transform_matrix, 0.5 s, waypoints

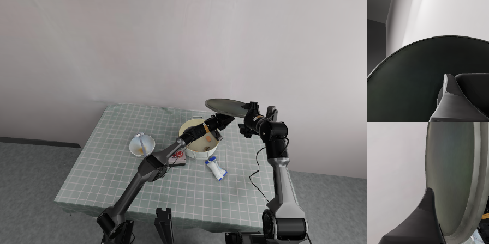R 401 -222 392, 81 18 -56, -57 2 -82, 71. L 491 -199 287, 36 -87 34, 90 22 -38, 40. Camera -123 -6 928, 65 4 -76, 10 -99 3
right matrix: 0.138 -0.574 0.807 0.401 -0.983 0.019 0.181 -0.222 -0.119 -0.818 -0.562 0.392; gripper: 0.071
left matrix: -0.259 0.898 0.356 0.491 -0.443 0.217 -0.870 -0.199 -0.858 -0.383 0.341 0.287; gripper: 0.040

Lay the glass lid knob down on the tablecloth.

right matrix: 0.128 -0.567 0.814 0.427 -0.982 0.041 0.183 -0.214 -0.137 -0.823 -0.551 0.374; gripper: 0.060
left matrix: -0.260 0.898 0.355 0.490 -0.441 0.216 -0.871 -0.200 -0.859 -0.383 0.340 0.289; gripper: 0.020
